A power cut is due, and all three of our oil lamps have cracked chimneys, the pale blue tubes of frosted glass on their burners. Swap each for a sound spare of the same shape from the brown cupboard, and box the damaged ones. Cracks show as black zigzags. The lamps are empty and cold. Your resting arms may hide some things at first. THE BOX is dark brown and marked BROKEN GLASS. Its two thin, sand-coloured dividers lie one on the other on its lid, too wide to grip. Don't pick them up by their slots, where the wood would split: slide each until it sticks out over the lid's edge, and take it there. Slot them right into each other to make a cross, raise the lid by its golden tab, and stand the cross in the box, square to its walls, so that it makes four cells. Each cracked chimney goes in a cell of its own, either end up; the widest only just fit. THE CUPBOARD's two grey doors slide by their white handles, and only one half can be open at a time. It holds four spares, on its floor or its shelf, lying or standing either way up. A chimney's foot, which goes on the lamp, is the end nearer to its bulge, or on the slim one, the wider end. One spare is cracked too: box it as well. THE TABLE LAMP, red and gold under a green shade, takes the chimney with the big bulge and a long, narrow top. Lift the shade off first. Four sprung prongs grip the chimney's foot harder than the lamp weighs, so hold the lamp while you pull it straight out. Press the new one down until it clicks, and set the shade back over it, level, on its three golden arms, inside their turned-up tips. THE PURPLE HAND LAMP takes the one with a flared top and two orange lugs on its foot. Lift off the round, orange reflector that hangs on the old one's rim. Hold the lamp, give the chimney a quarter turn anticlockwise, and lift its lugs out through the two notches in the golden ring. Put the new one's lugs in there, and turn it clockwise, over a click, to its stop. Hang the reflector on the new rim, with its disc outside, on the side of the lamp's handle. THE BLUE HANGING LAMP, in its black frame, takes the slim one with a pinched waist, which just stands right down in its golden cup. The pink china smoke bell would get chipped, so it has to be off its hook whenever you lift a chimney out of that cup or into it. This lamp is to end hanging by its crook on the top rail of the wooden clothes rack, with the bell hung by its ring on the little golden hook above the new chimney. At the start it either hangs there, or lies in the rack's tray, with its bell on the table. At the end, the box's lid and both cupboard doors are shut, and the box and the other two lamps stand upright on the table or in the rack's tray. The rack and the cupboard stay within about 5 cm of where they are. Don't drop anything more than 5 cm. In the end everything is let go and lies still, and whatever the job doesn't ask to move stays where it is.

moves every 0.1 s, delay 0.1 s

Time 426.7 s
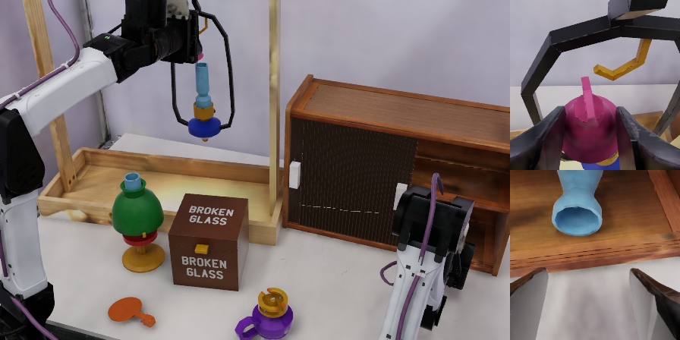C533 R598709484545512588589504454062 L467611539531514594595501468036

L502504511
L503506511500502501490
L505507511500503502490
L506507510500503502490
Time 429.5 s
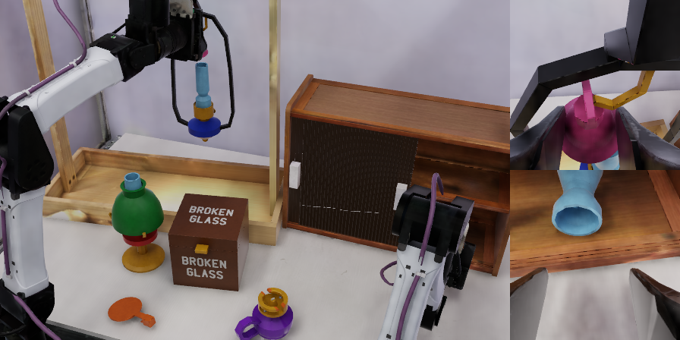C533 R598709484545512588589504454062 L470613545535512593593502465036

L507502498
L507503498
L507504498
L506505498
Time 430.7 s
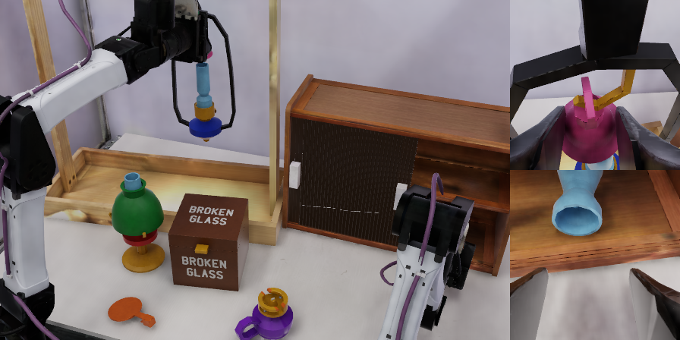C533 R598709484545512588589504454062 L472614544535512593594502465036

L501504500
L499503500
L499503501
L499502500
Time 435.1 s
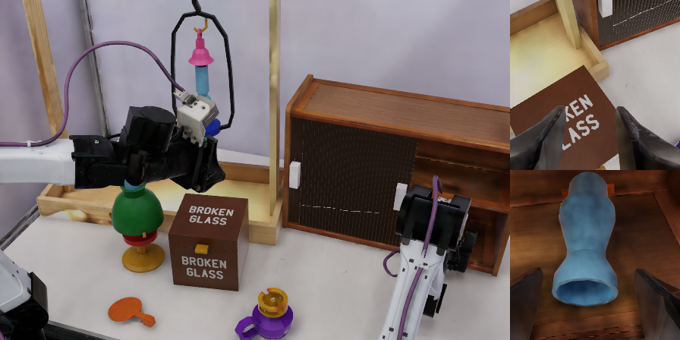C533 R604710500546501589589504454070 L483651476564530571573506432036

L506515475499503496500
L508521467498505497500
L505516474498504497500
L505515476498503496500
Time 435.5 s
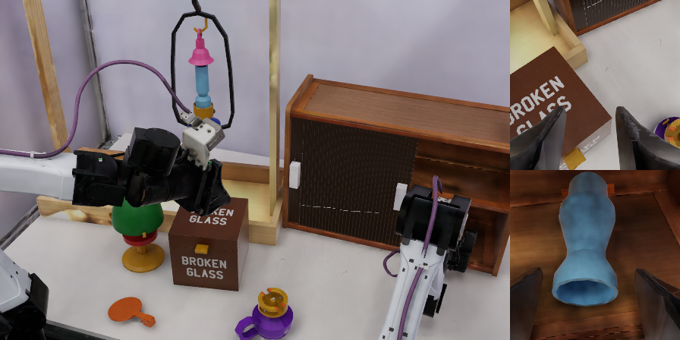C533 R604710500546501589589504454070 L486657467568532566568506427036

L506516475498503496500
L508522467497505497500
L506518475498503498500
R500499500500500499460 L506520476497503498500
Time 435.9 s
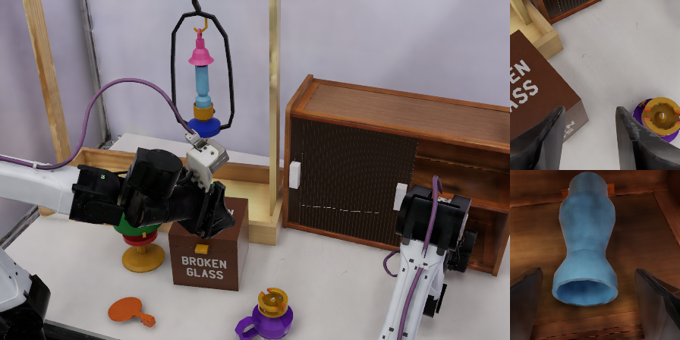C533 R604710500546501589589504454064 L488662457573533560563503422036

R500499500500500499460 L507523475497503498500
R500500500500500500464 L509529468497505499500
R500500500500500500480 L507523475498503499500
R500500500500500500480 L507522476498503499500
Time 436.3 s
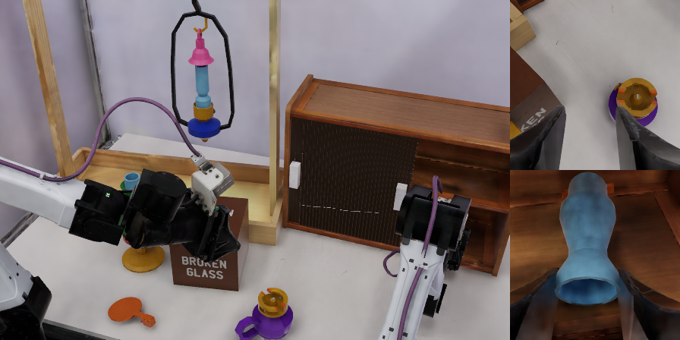C533 R604710500546501589589504454043 L491670448576536554557503418036

R500499500500500499480 L507522476497502498500
L508525472497504498500
L507535474498503498500
L505540481499502497500
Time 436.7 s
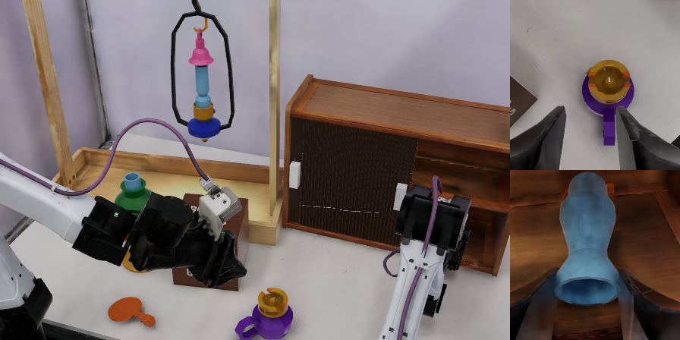C533 R604710500546501589589504454043 L494678440578538549552502415036

L503543490500500494500
L501543496501499492500
L502524500501498491500
L503515500501498489500
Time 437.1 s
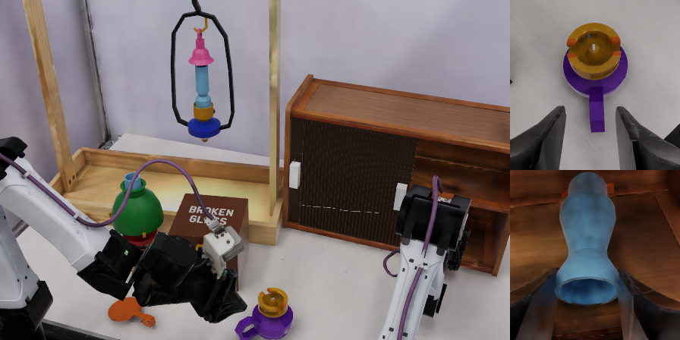C533 R604710500546501589589504454043 L493694438578538549552503415036

L505508500501499488500
L503507501502499490500
R500497500 L499512501503499493500
R500494499 L500508501503499493500
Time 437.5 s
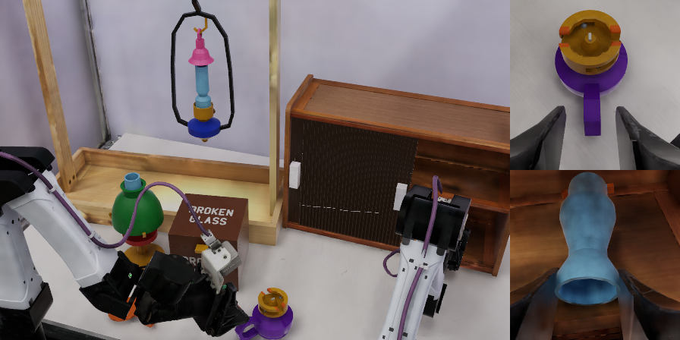C533 R604710500546501589589504454043 L494698438580534550552501415036

R500490499 L499508501504499492500
R500487498 L498510501504499493500
R500487498 L497505501503500494500
R500485498 L498501501503500494500
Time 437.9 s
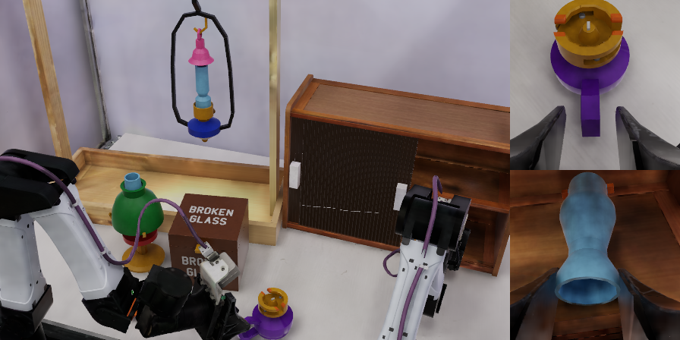C533 R604710500546502589589504454043 L495703438581530550553500415036

R499483498 L498498501503500494500
R499482497 L497503501503499495500
R499482497 L495504502503499497500
R499482497 L495504501503499497500
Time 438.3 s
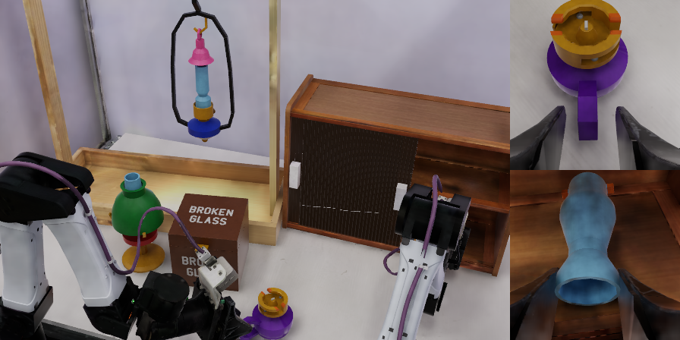C533 R604710500546503589589504454043 L495705438582526551553499415036

R499483497 L495502501503500497500
R500483497 L495503501503500497500
R500482497 L494502501503500498500
R500483498 L495499501
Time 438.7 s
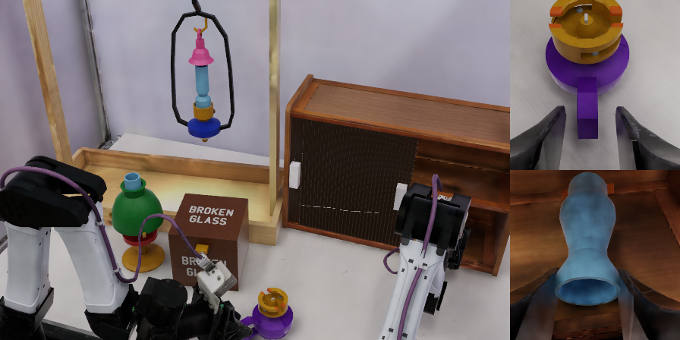C533 R604708499546503589589504454043 L495706438583524551553499415036

R501486500 L495497501
R501495500 L494498501
R500502499 L494500501
R500504499 L494501501
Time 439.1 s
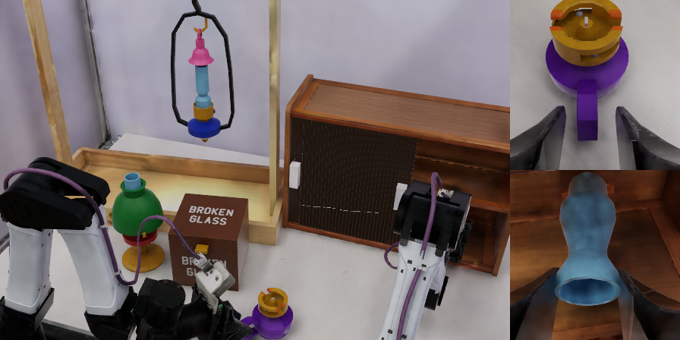C533 R604704499546501589589503454043 L495705438583522551553499415036

R500504499 L497500501
R500503499
R500503500
R500503500
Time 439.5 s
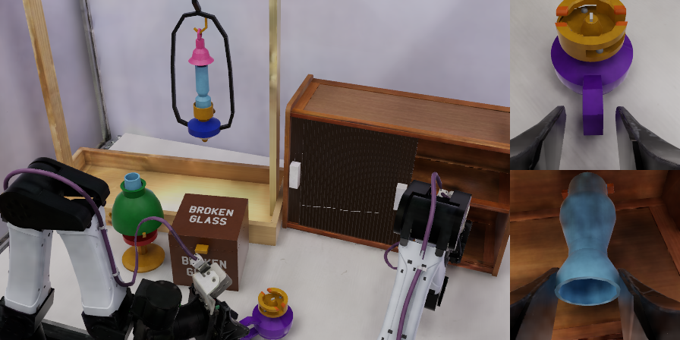C533 R604704499546501589589503454043 L494705438583521552553500415036

R501503500
R500503500
R500503500
R501503500
R500502500
R500502500
R501502500
R501502500
R500502500
R500502500
R500502500
R500502500
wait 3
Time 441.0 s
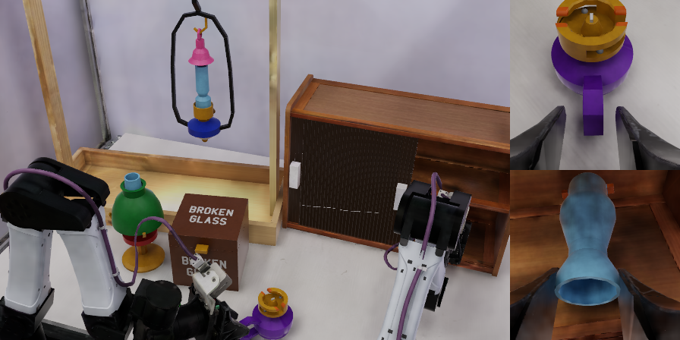C533 R604705499546502589589503454043 L494705438583521552553500415036

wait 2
R499499496
R499498492500500501490
R496498487
R495495483499500501490
R494489483
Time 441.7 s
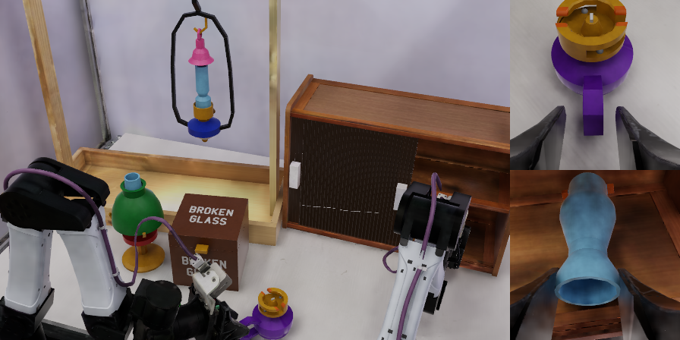C533 R602709496546506589589503454043 L494705438583521552553500415036

R494480485502500500490
R494479485
R495479485502499500490
R496479485
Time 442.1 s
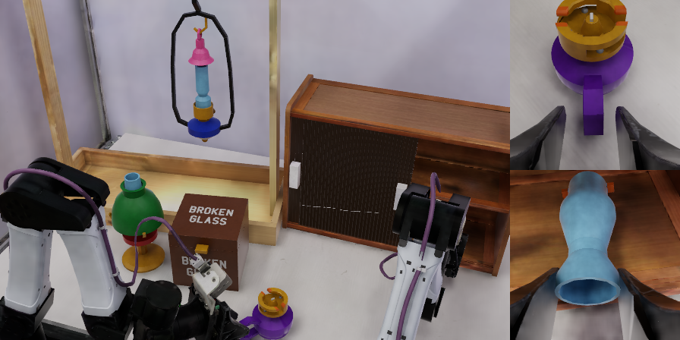C533 R599709491546508588589503454043 L494705438583522552553500415036

R496480484502499500490
R497481484
R496481484502500500490
R496482484501500500490
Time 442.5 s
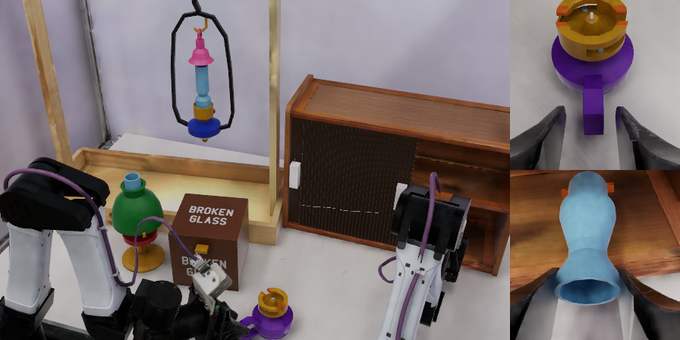C533 R598708486546510588588503453043 L494705438583522552553500415036

R495482484
R496483484501499500490
R496487483
R496489482500499501490
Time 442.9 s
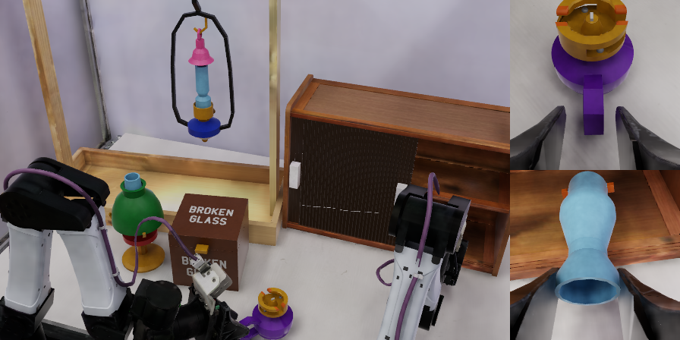C533 R596705481546511588588503453043 L494705438583522552553500415036

R495490482
R493489482500499501490
R493489482
R493489481
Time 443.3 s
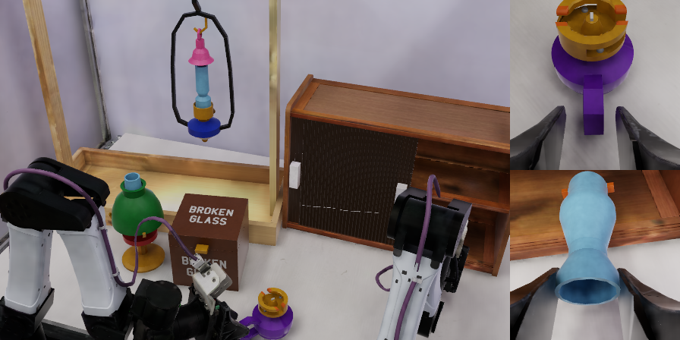C533 R594705476546512588588503453043 L494705438583522552553500415036

R493491479
R493492478
R493490479
R494486481504499498490
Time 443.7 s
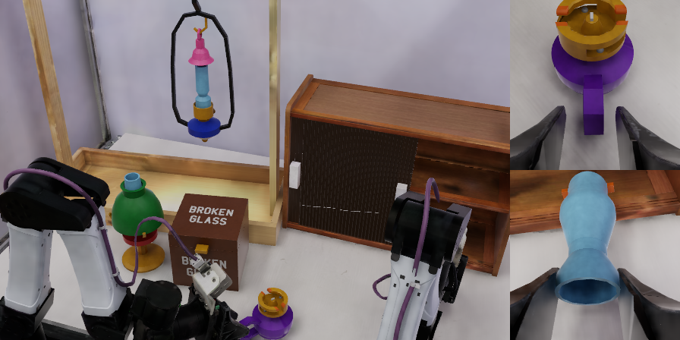C533 R592707469546516587588504453043 L494705438583522552553500415036

R494482482505499497490
R495477487503498495490
R496475491501497494490
R496472496499495492490
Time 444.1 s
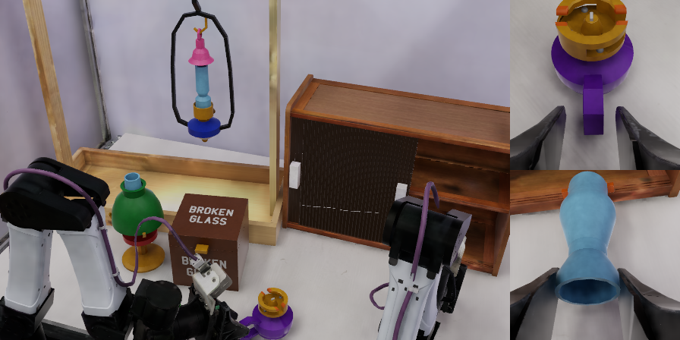C533 R590702464546512588589501454043 L494705438583522552553500415036

R494477496495494492490
R493485495490494492490
R493490495487494492490
R493489495485493491490
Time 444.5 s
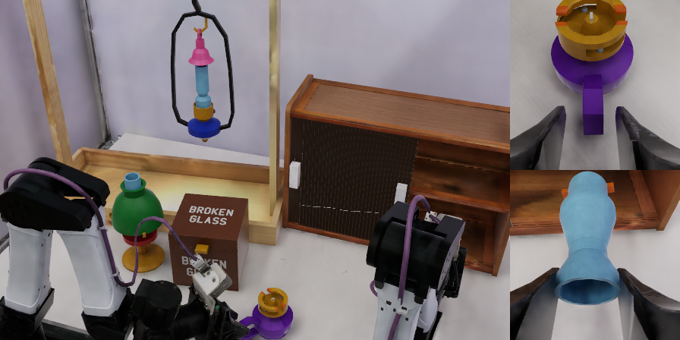C533 R589694463544512589590491457043 L494705438583522552553500415036

R494487497485493491490
R494481499484492489490
R493477499484491488490
R486477498482489487490
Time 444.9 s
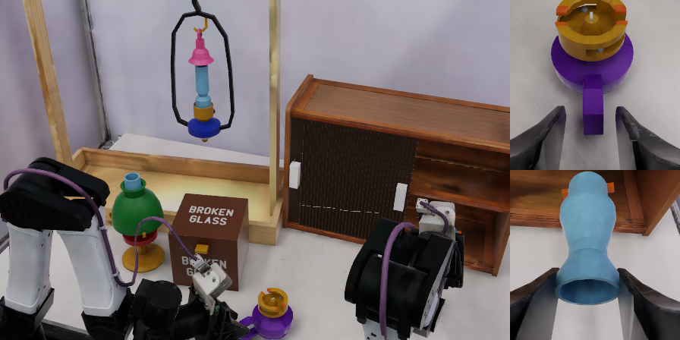C533 R589688462542517589590478462043 L494705438583522552553500415036

R479478497481488487490
R467481495482485488490
R460484493482483489490
R464491492485486491490
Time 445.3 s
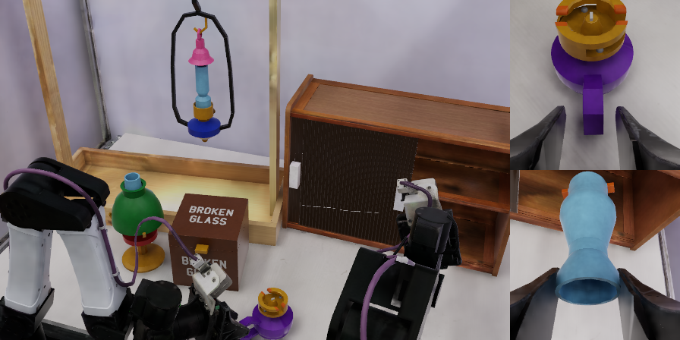C533 R580679461531524592590460480043 L494705438583522552553500415036

R462493490484485491490
R461492489484484490490
R470493490487488492490
R470489489487487491490
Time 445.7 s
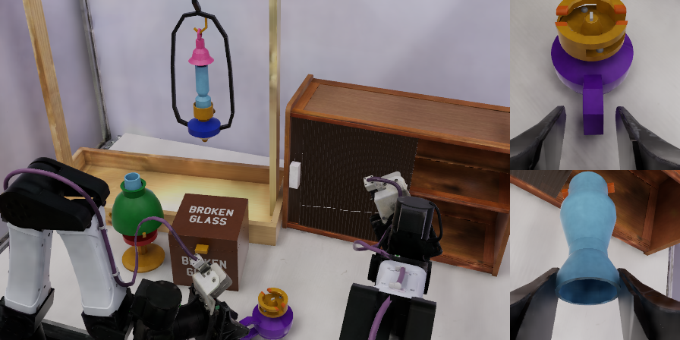C533 R570677460520533592588452498043 L494705438583522552553500415036

R470491487486487489490
R465492485484483488490
R463490484484481486490
R467492482484482486490
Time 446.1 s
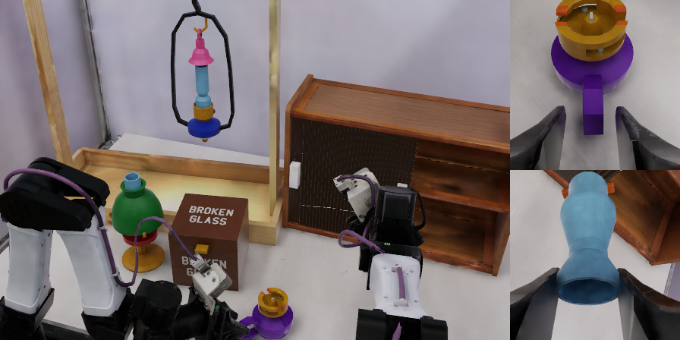C533 R560674458509542590581444518043 L494705438583522552553500415036

R468494481483482486490
R470497480483481486490
R472497480483481486490
R474497480483481486490
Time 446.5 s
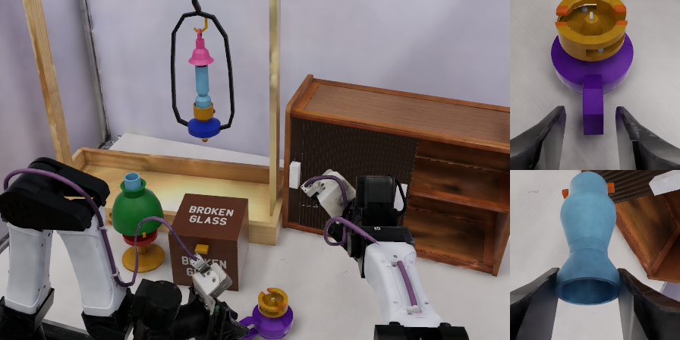C533 R549672454496555583565438544043 L494705438583522552553500415036

R474498481483480485490
R475499481482480485490
R476500480482480485490
R477500480483480486490
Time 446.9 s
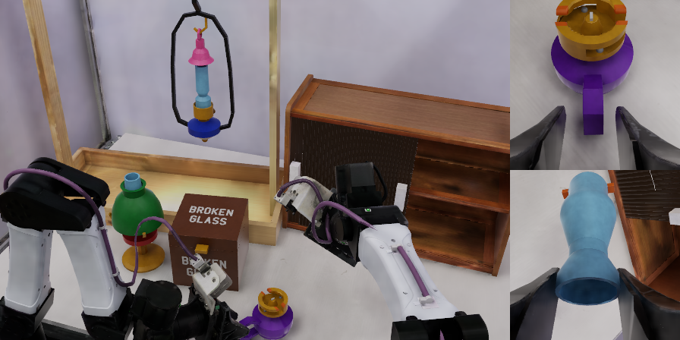C533 R540670451487567573545439565043 L494705438583522552553500415036

R478499479483480486490
R479499479483479486490
R479498479483479486490
R480498479483479486490
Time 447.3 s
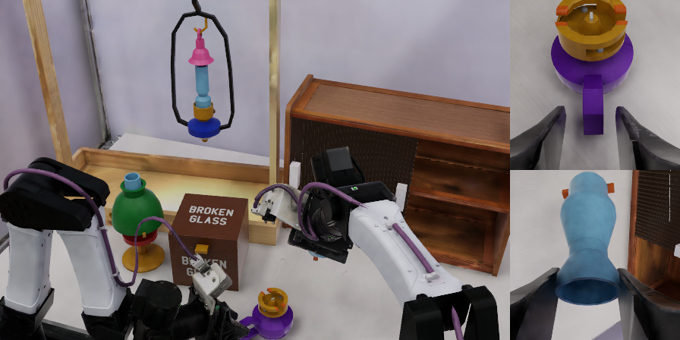C533 R533669449482577561526443578043 L494705438583522552553500415036

R480498479484479485490
R481498479484479485490
R481498479483479485490
R482497479483479484490
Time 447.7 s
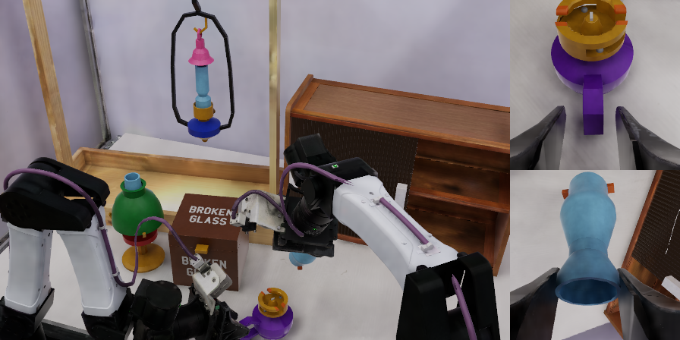C533 R523668447480587545498453588043 L494705438583522552553500415036

R483497480483479484490
R483497480483479483490
R484497480483479483490
R486498482484480483490
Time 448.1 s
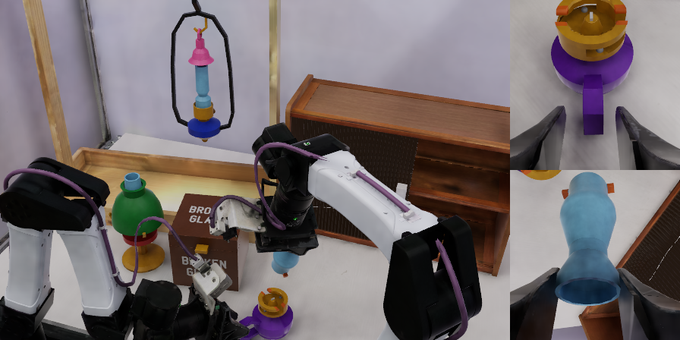C533 R515667446483593532476464590043 L494705438583522552553500415036

R488499482485481483490
R495501484486486485490
R499503485487489486490
R505507488487494488490
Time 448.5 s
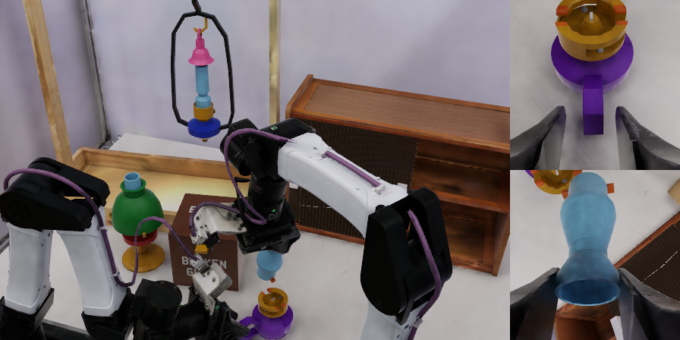C533 R508667447490597520458478588043 L494705438583522552553500415036

R507509489487497490490
R509506489489498492490
R509505489490499493490
R509503489490499494490
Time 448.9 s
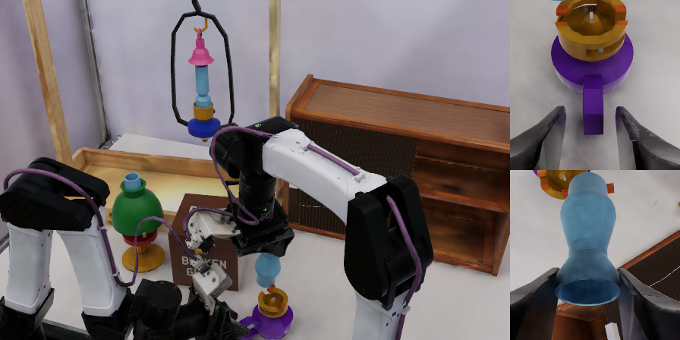C533 R507671447494599514455485588043 L494705438583522552553500415036

R508504490490500494490
R508503489490500494490
R508504488490500494490
R509503488490500494490
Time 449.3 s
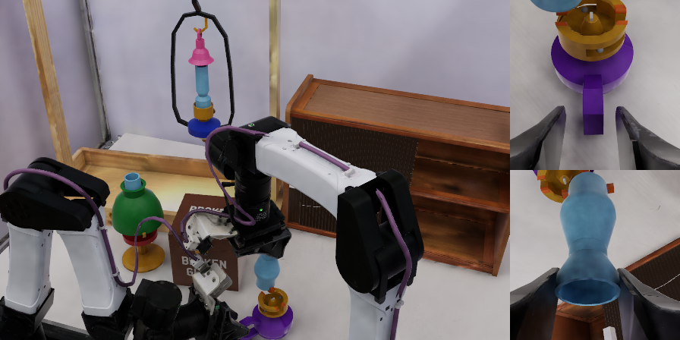C533 R506673449497599510454489588043 L494705438583522552553500415036

R509503488490500494490
R509501487491500495490
R510499486492500496490
R511496485493500496490
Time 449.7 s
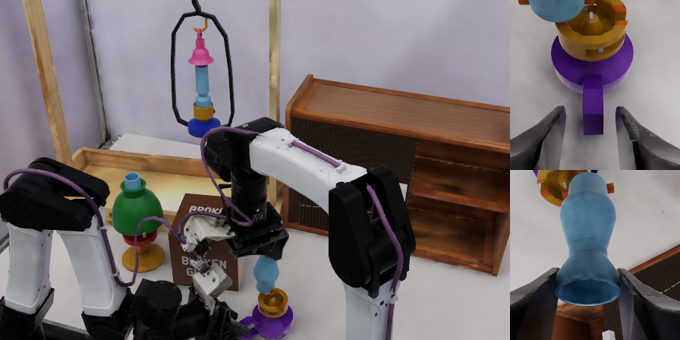C533 R506674449498600508454492588043 L494705438583522552553500415036

R511496485493500496490
R511496485493500496490
R511496486493500497490
R510496486493500497490
R509498488494501497490
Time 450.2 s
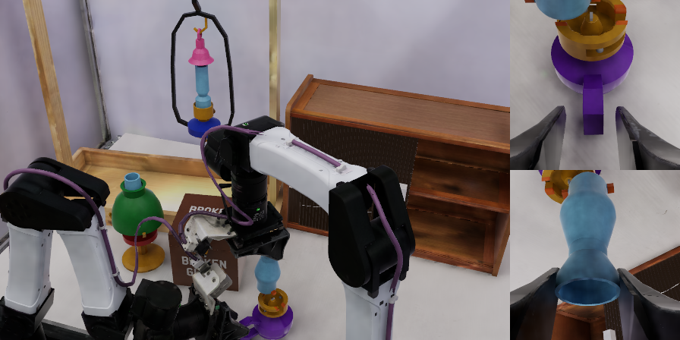C533 R507673448499600506453494588043 L494705438583522552553500415036

R507500490495501497490
R505501493497501498490
R503501496
hold
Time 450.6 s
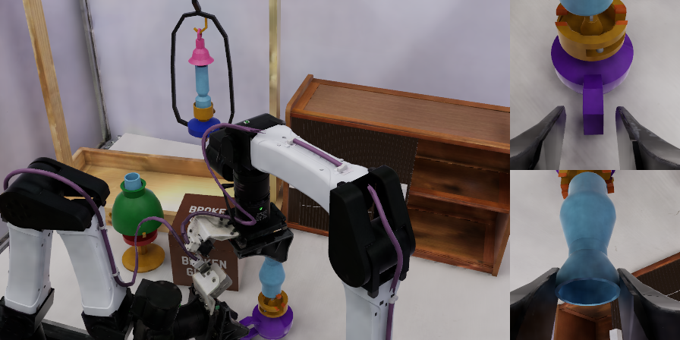C533 R508673446501600503453498588043 L494705438583522552553500415036

hold
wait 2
R500503501 L501501500
R501504501 L503502501499499500500
R501507500500501499490 L504503501
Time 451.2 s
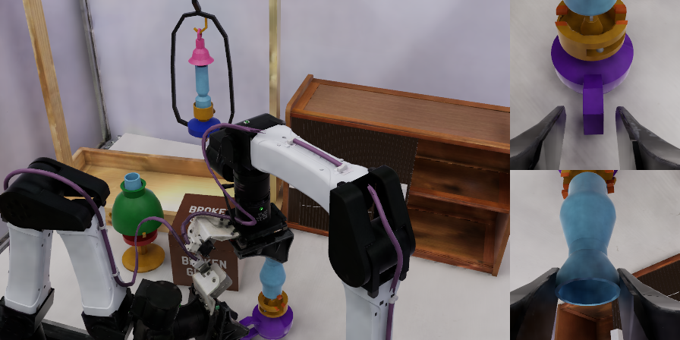C533 R508673446501600503454498589043 L494706438583522552553501415036

R501509500 L506502502499497499500
R501511500 L508501501499497498500
R500511500 L510498501499497497500
R500509501 L509495502499497496500
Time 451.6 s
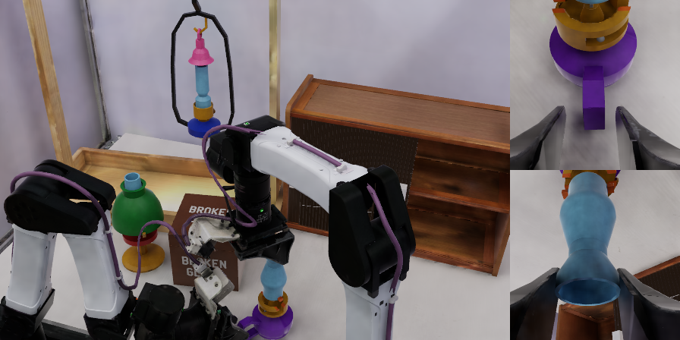C533 R509674446502600502454499589043 L494709438582524552553502415036

R500507501 L508492503499497495500
R500505501 L507491503499497495500
R500505500 L507490502499497495500
R501505500 L507490502499497495500
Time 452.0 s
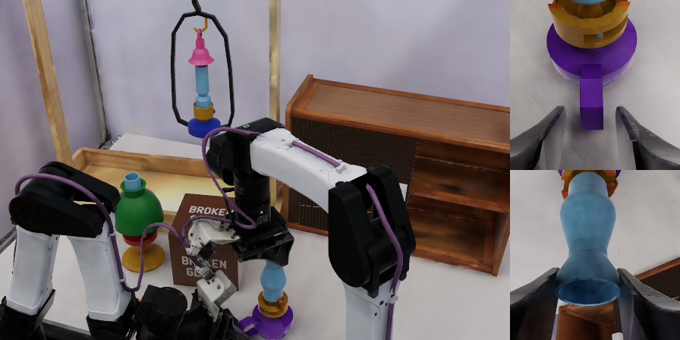C533 R509675446502600502454499589043 L494710438582525552553502415036

R501505500 L507490502499497495500
R500504500 L506491502499498495500
L504494501499499497500
L502497501
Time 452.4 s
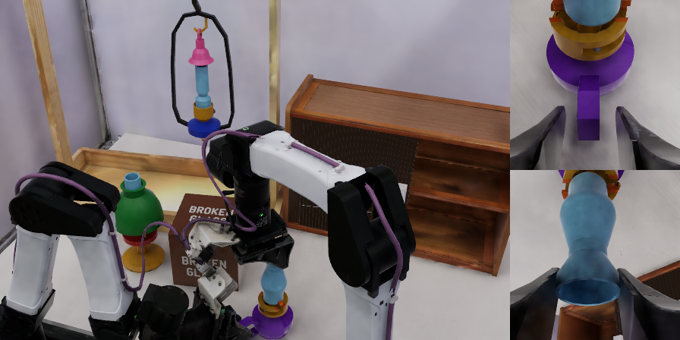C533 R509676446502600502454499589043 L496707438582522553555499416036

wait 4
L500502500
R500500500501501499490 L501504501
L501507502
R500501500 L502510502
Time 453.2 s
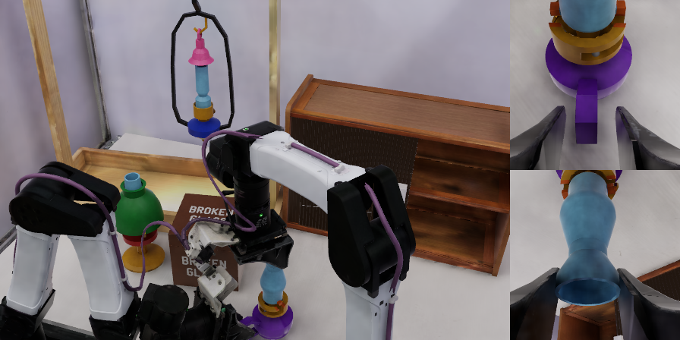C533 R509676446502600502455499590043 L496708439582522554555499417036

R500502501 L503510503
R499503501 L504509502
R499503501 L504507501
R499503501 L504506501
